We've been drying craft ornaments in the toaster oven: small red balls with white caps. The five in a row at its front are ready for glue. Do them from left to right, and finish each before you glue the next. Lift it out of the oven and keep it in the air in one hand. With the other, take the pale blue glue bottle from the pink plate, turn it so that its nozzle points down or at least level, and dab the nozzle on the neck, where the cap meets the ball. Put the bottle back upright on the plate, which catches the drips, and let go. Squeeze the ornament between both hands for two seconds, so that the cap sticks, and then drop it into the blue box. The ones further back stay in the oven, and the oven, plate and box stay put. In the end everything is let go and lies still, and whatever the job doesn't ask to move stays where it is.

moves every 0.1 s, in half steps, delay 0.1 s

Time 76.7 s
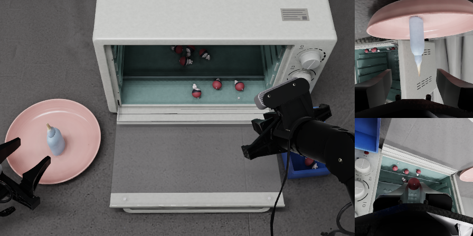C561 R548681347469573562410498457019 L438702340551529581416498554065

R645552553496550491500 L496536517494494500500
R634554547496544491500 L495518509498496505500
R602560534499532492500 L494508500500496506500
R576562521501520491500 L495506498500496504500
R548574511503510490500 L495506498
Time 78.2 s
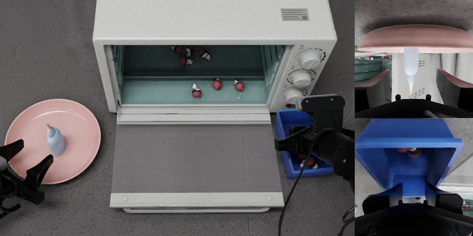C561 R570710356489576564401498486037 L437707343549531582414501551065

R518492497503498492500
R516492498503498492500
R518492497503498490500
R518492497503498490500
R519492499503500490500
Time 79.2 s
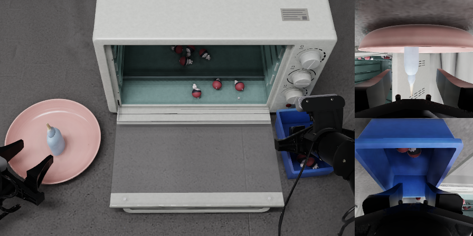C561 R570710356489576564401498486037 L437707343548532582414500551065

R518492497503498492500
R518492497503498492500
R518492497503498490500
R519492499503500490500
R519492499503500490500
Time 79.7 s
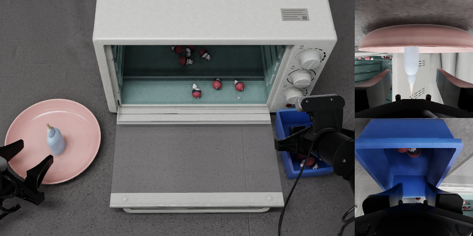C561 R570710356489576564401498486037 L437707343548532582414500551065

R518492497503498490500
R516492498503498492500
R516492498503498492500
R516492498503498490500
R516492498503498490500
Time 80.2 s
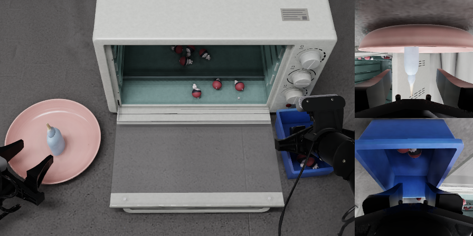C561 R570710356490576564401498487037 L437707343548532582414500551065

R516474498503498492500
R516456498505498491500
R516430498505498491500
R519408499505498491500
R504414500506500489500
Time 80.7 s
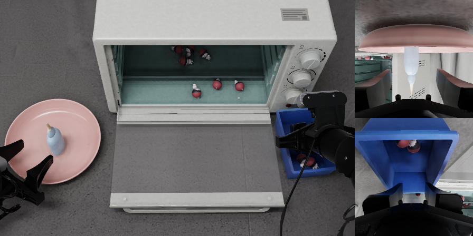C561 R570705357489577563401497486037 L437707343548532582414500551065

R489430500507500486500
R460454503510502483500
R434466507511502480500
R410474513521500483506
R397476523528500484506
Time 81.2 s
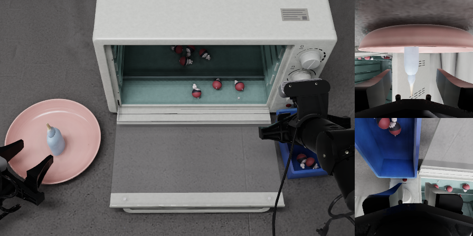C561 R556698357493576565401503486040 L437707343548532582414500551065

R389482526533498491505
R385488525535496495500
R388490528535492501500
R390492532534490503500
R415502545530490505500
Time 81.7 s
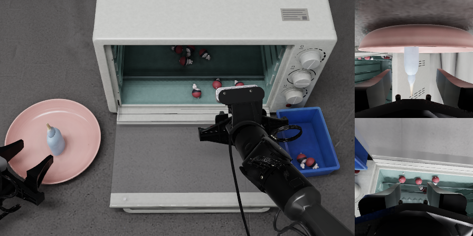C561 R532700361492565575401503487045 L437707343548532582414500551065

R435508557525492503500
R467498561522494500500
R488488557519496494500
R508470540518498491500
R519458527518500491500
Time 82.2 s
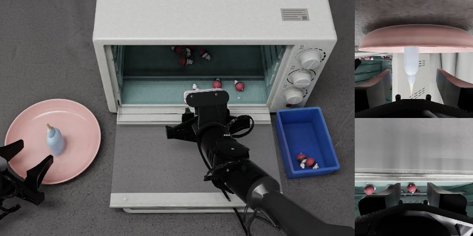C561 R516711369484559579402496482045 L437707343548532582414500551065

R527452519517502489500
R531450518515502490500
R531452518514502488500
R531452518514502488500
R533452517514502488500
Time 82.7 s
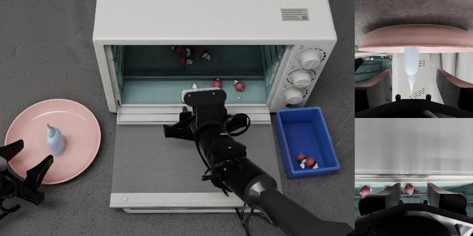C561 R516710369483559579402495482045 L437707343548532582414500551065

R533452517516502487500
R533452517516502487500
R532452515514502488500
R532454515514502488500
R532454515514502488500
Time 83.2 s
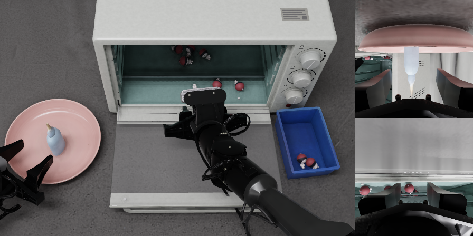C561 R516710370483559579402496482045 L437707343548532582414500551065

R532452515514502488500
R532452515514504488500
R532454515514504488500
R533452517514502488500
R532452515514502488500
